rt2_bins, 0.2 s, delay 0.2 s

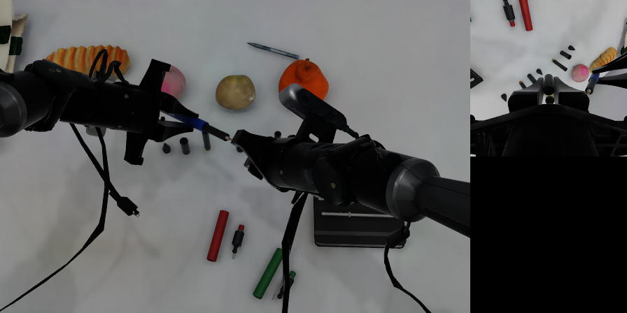R 325 -8 149, 41 42 -81, 29 78 55, 13. L 394 98 152, 25 -66 -71, -77 31 -56, 14. Camera -1 6 841, 44 2 -90, 0 -100 -3

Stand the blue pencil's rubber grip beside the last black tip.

0 142 118 119 117 142 123 255 128 127 128 128 128 128 255
